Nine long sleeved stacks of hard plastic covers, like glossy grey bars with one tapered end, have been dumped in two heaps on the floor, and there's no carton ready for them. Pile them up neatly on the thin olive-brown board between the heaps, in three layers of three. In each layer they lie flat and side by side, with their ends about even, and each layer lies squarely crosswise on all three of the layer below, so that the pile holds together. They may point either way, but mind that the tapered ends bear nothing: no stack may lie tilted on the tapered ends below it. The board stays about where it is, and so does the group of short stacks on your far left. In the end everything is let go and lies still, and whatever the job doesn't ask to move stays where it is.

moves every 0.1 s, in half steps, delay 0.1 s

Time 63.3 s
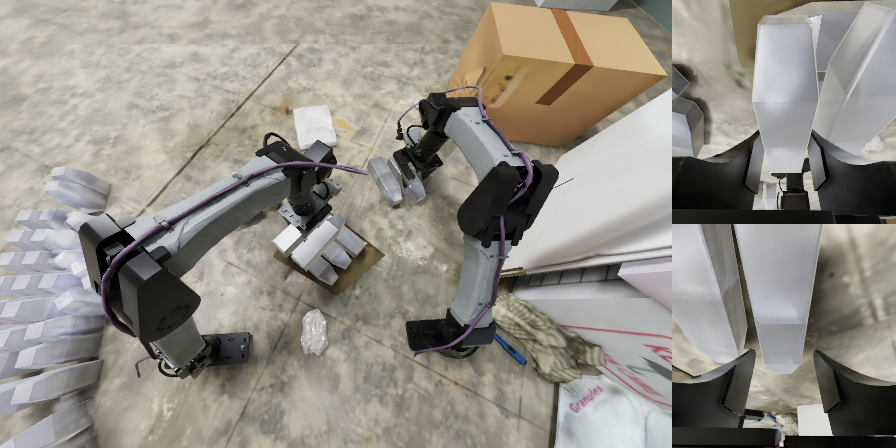C569 R571647345494600507590502543071 L477638298505600504574500433050

R499516516510500501500 L501496504504498496500
R500514514510500501500 L500488506
R499508513508500500494 L494468500501498499500
R499502510507500501494 L491452494499500501500
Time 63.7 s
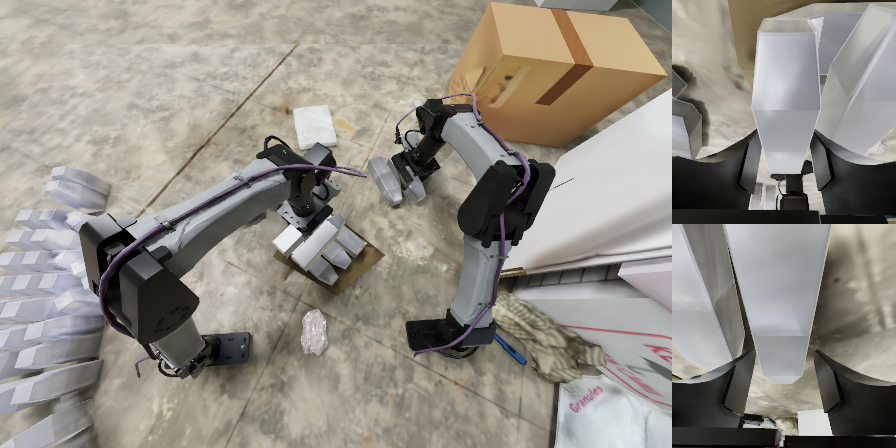C569 R571650345494600507590502543071 L477639298505600505574500433056

R500498511507500501485 L491430494
R499498510507500501489 L490410496
R500498511508500500473 L470412504500504500504
R500498511508500500479 L449424509499510501500
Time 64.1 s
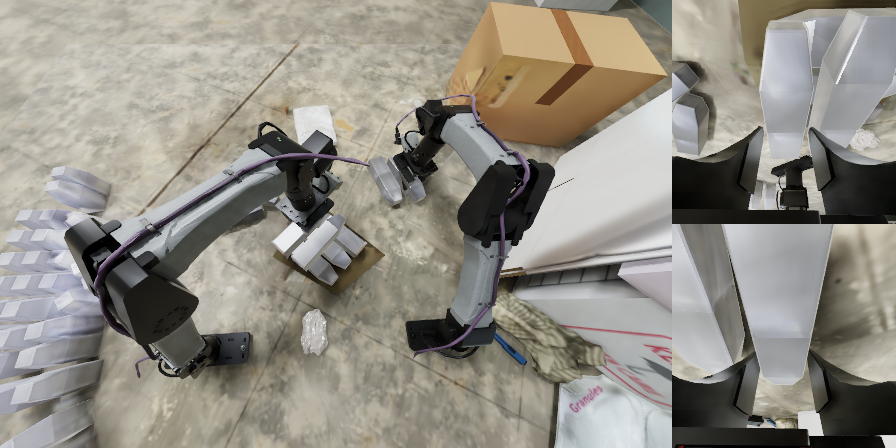C569 R571651345494600507590502543052 L478631299507600507574500433056

R501496507506500500487 L424458512497516503507
R501496504506500500488 L407480520499520504505
R500496503503500500488 L411494519500522503500
R500486500 L414508516499526504505
